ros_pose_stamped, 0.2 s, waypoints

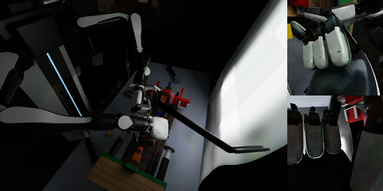R 498 20 73, -33 76 -56, -94 -29 16, 42, tips 39 101 69, 40 34 75, 23 74 8, 39 72 -5, 53 72 -17. L 440 67 74, 24 -8 -97, 5 -99 9, 18, tips 29 -95 71, 31 -50 72, 20 -74 9, 32 -73 -5, 47 -73 -20. Camera 619 -317 679, -32 60 -73, 88 47 0
right_pose: {position: {x: 0.4979, y: 0.0198, z: 0.0729}, orientation: {x: -0.687, y: 0.556, z: 0.414, w: 0.219}}
right_gripper: {position: 0.0419}
right_thumb: {thumb_x: 0.0387, thumb_y: 0.1013, thumb_z: 0.0689}
right_index: {index_x: 0.0398, index_y: 0.0341, index_z: 0.0747}
right_middle: {middle_x: 0.0234, middle_y: 0.0737, middle_z: 0.0082}
right_ring: {ring_x: 0.0387, ring_y: 0.0718, ring_z: -0.0049}
right_little: {little_x: 0.0528, little_y: 0.0724, little_z: -0.0166}
left_pose: {position: {x: 0.4398, y: 0.0669, z: 0.0736}, orientation: {x: 0.991, y: 0.028, z: 0.122, w: 0.044}}
left_gripper: {position: 0.0177}
left_thumb: {thumb_x: 0.0290, thumb_y: -0.0953, thumb_z: 0.0714}
left_index: {index_x: 0.0309, index_y: -0.0502, index_z: 0.0723}
left_middle: {middle_x: 0.0195, middle_y: -0.0739, middle_z: 0.0089}
left_ring: {ring_x: 0.0320, ring_y: -0.0729, ring_z: -0.0048}
left_little: {little_x: 0.0474, little_y: -0.0727, little_z: -0.0198}

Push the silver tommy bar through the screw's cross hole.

right_pose: {position: {x: 0.4978, y: 0.0198, z: 0.0729}, orientation: {x: -0.687, y: 0.555, z: 0.414, w: 0.218}}
right_gripper: {position: 0.0000}
right_thumb: {thumb_x: 0.0387, thumb_y: 0.1015, thumb_z: 0.0689}
right_index: {index_x: 0.0398, index_y: 0.0340, index_z: 0.0748}
right_middle: {middle_x: 0.0233, middle_y: 0.0737, middle_z: 0.0082}
right_ring: {ring_x: 0.0386, ring_y: 0.0718, ring_z: -0.0050}
right_little: {little_x: 0.0528, little_y: 0.0724, little_z: -0.0167}
left_pose: {position: {x: 0.4411, y: 0.0669, z: 0.0735}, orientation: {x: 0.991, y: 0.029, z: 0.123, w: 0.044}}
left_gripper: {position: 0.0000}
left_thumb: {thumb_x: 0.0289, thumb_y: -0.0953, thumb_z: 0.0715}
left_little: {little_x: 0.0473, little_y: -0.0727, little_z: -0.0199}
